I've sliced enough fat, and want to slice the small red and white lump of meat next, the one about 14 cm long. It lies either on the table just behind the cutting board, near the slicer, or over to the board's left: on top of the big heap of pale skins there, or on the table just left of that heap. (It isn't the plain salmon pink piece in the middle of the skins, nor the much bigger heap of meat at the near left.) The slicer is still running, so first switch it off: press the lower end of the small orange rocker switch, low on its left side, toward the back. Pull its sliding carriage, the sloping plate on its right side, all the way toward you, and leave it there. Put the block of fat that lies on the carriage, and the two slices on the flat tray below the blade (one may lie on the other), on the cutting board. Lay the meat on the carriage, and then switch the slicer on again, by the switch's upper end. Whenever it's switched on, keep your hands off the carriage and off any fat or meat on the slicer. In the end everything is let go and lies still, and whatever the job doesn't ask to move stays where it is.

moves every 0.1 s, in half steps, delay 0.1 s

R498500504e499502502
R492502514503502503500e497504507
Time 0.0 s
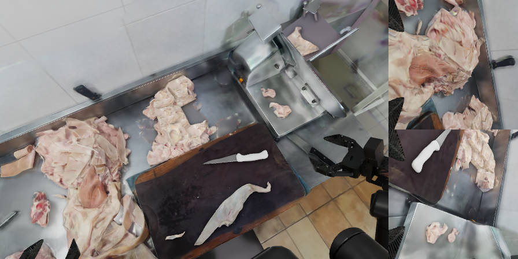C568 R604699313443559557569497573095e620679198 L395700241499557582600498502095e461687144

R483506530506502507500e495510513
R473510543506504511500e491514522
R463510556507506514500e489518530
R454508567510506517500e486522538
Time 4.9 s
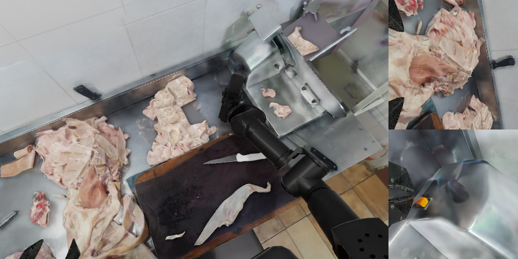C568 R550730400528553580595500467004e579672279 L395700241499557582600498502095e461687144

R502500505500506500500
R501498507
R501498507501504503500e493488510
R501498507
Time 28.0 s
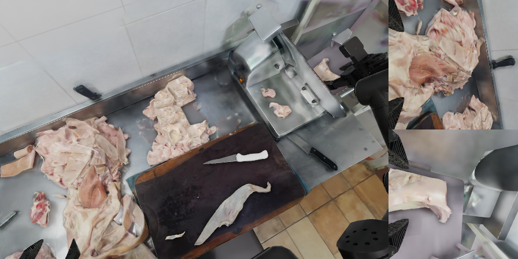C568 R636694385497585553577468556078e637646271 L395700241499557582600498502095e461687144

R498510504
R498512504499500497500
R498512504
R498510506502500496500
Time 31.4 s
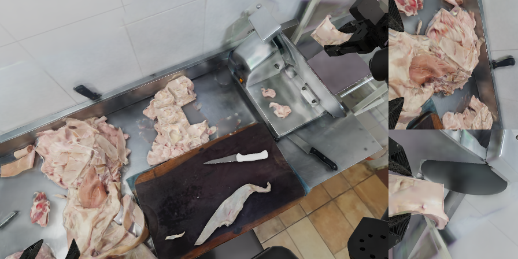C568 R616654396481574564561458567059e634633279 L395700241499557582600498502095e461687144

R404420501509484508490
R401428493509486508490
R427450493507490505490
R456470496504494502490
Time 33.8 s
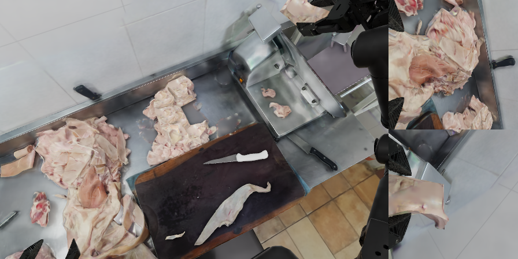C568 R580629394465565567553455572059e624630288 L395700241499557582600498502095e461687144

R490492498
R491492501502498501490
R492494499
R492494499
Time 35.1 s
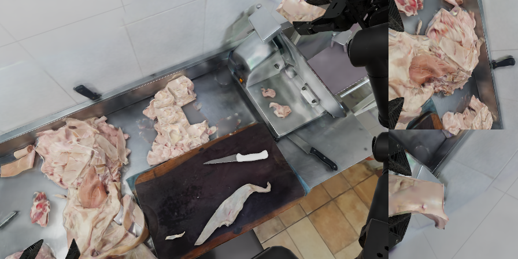C568 R576628393463565566551454573059e622629289 L395700241499557582600498502095e461687144

R431538493502484490490e497502501
R414552487503480488490e497502501
R398564479503476488490e497502501
R387580465500472489490e497502501
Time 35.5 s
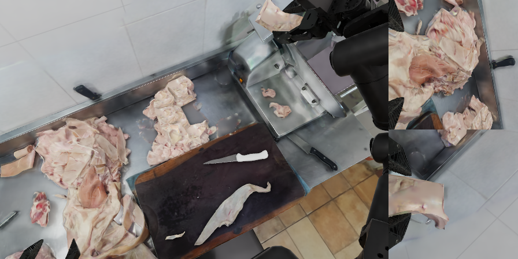C568 R561636392459566563539450578058e622630289 L395700241499557582600498502095e461687144

R376596449498470490490e497502501
R376612434497470492490e497502501
R375624415493470495490e497504501
R385636392488472497490e497504501
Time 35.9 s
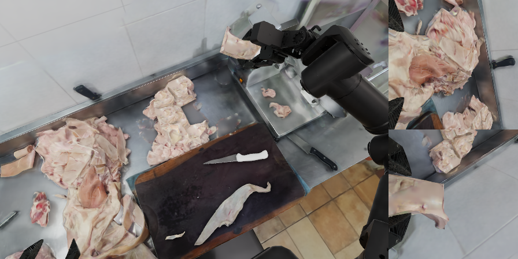C568 R531661378448569550517451585058e621631289 L395700241499557582600498502095e461687144

R397642374483474499490e498504499
R414644359480480500490e500506500
R433642350478484501490e501506498
R451638338473488502490e501506498
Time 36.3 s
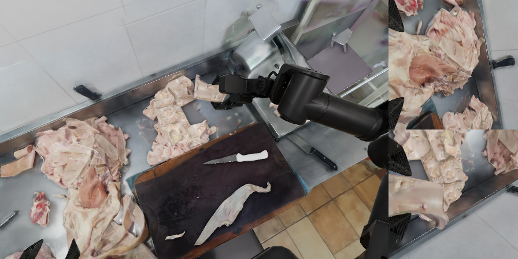C568 R513686353441573534505461592058e621632289 L395700241499557582600498502095e461687144

R476630338470496500490e503504497
R493618338468500497490e503504497
R509604345469504496490e503504497
R522590355470508494490e506504496
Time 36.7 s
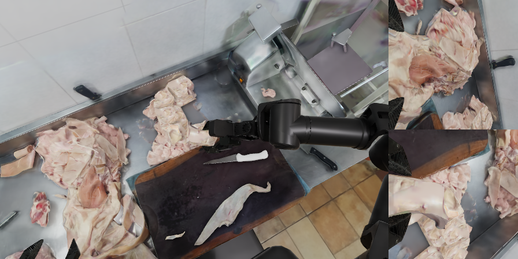C568 R507712320440579516504482598058e621633289 L395700241499557582600498502095e461687144

R534578369473510493490e506504496
R538566386475510492490e506502496
R540554402479510489490e503502497
R535538423482510490490e503502497
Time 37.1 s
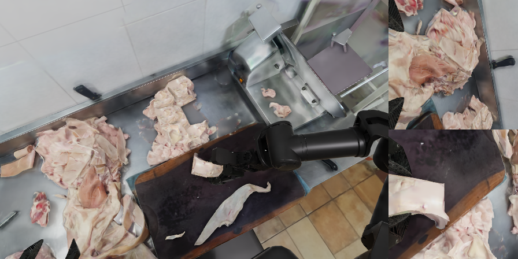C568 R515729292447585504512503599058e622634288 L395700241499557582600498502095e461687144

R524524443488508493490e503502497
R516514468493504495490e503500499
R506506485e503500499
hold
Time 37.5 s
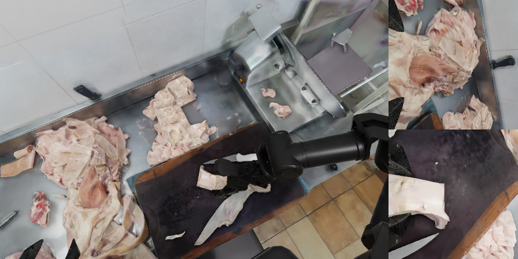C568 R518733284450587501516508598058e622634288 L395700241499557582600498502095e461687144

hold
hold
hold
R498498499499500502532
R500498500500500500532
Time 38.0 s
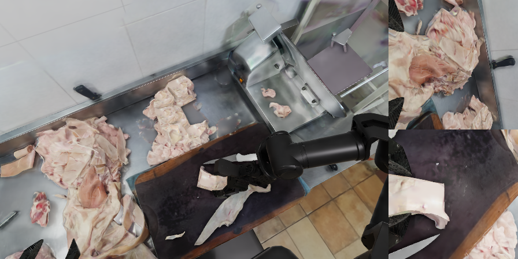C568 R518733284450587501516508598059e622634288 L395700241499557582600498502095e461687144

R501500503500500500529
R500500500500500500515
hold
hold
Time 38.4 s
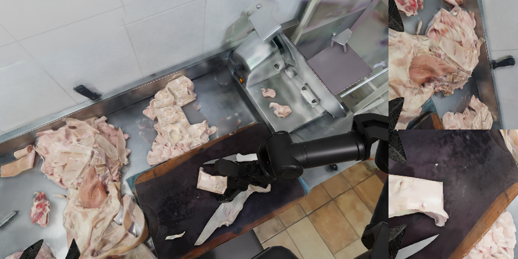C568 R518732284450586501516508598091e623634288 L395700241499557582600498502095e461687144

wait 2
R500472500503510503500
R501442503507518505500
R499446502509526508500
R498464506512532512500
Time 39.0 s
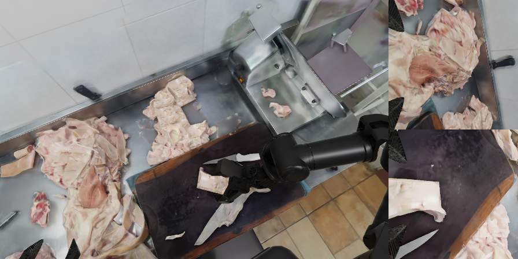C568 R517724285447584512528504596090e626633286 L395700241499557582600498502095e461687144

R505480493509532508500
R507486488508532508500
R504494486502516505500
R504506484
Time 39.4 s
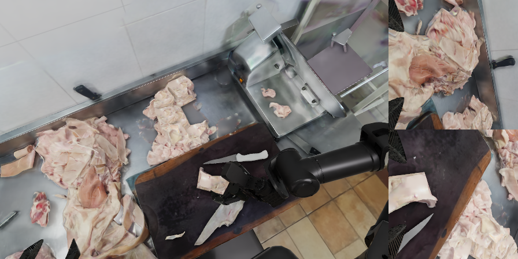C568 R518720285446579528546500589090e629635283 L395700241499557582600498502095e461687144

R503504499
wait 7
R500500500e500502500
R493498506501500503500e500504500
R485494515502502505500e498508499
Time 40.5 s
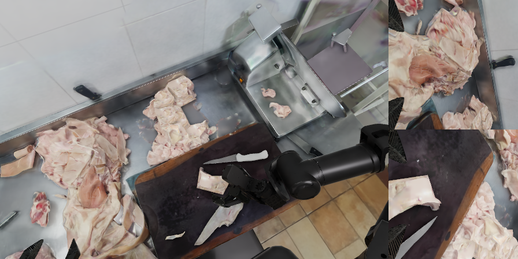C568 R518720285446579528546501589090e629636282 L395700241499557582600498502095e461687144

R478494521501504507500e496514498
R470492524501504509500e497520497
R467490532502504512500e498524495
R464490539501506513500e499526493
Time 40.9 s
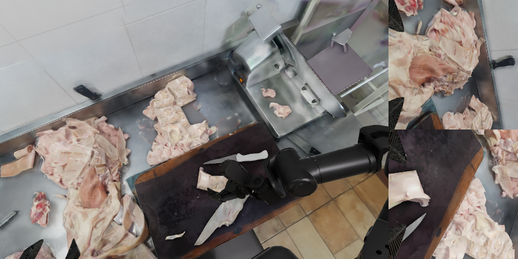C568 R513719291442575531549502587090e629639282 L395700241499557582600498502095e461687144

R466490544500508515500e500530489
R467488551502508516500e502532486
R475490559502510516500e503534484
R480490568499514517500e504536480
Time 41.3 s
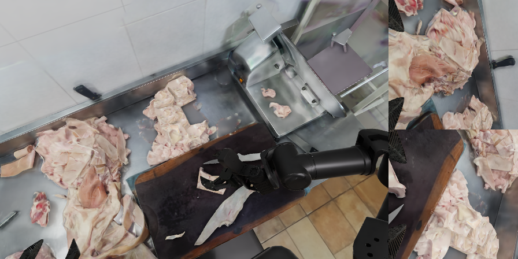C568 R507716300437569535552505585090e629644280 L395700241499557582600498502095e461687144

R490492574499516517500e506538476
R502494581502518516500e508538471
R520500587501520513500e510538467
R535504591502522512500e514536462
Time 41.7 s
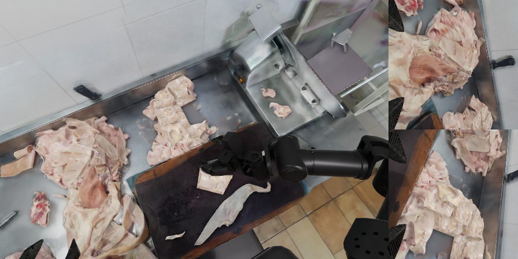C568 R507714319433560544562511578090e631651274 L395700241499557582600498502095e461687144

R553510594502524510500e515532459
R571516593501526509500e519530456
R591522593501528507500e520526452
R608526589503528503500e524522449
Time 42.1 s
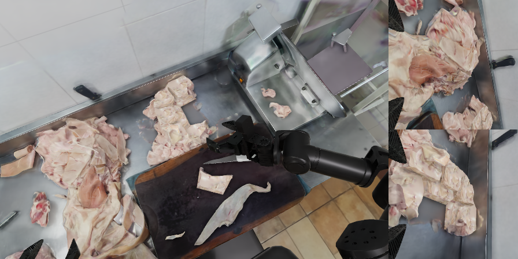C568 R518715337437555556572513568090e634656267 L395700241499557582600498502095e461687144

R624530581502526501500e524516449
R636530575501526498500e524512449
R648532567502528496500e524508449
R650530555502526494500e524504449
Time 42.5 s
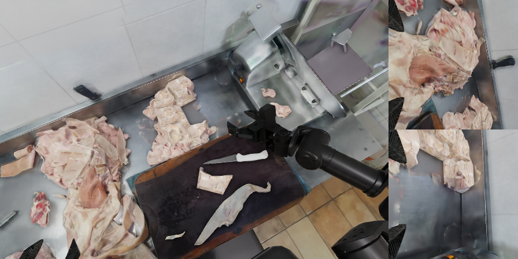C568 R543719355449553568583511554090e638659257 L395700241499557582600498502095e461687144

R651530543501524494500e523500451
R649524533501522494500e521496455
R641520525501520492500e520494458
R629516518501518492500e517492464
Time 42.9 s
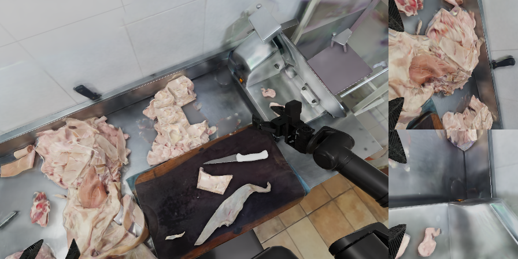C568 R576724364464554576592505540090e643659248 L395700241499557582600498502095e461687144

R611510510501516492500e515492469
R591508506502512494500e511494474
R566504504502508496500e508496482
R541504500499506497500e505498489
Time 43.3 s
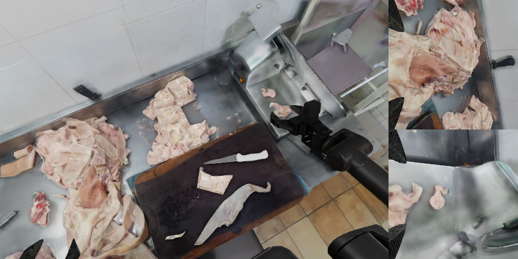C568 R593726366472554579595501533090e645657243 L395700241499557582600498502095e461687144

R515500500e502500494
R504500500
hold
hold
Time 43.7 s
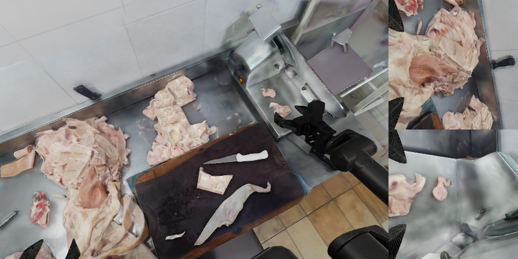C568 R597726366474555580595500531090e645658242 L395700241499557582600498502095e461687144

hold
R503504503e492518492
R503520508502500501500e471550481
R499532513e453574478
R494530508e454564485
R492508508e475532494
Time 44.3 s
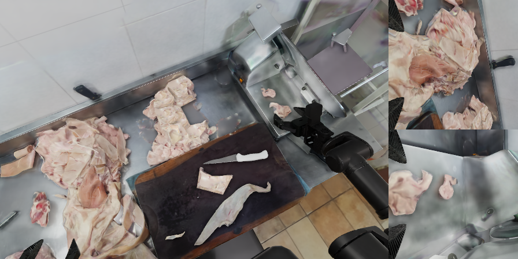C568 R597732367474555579595499532090e641666239 L395700241499557582600498502095e461687144

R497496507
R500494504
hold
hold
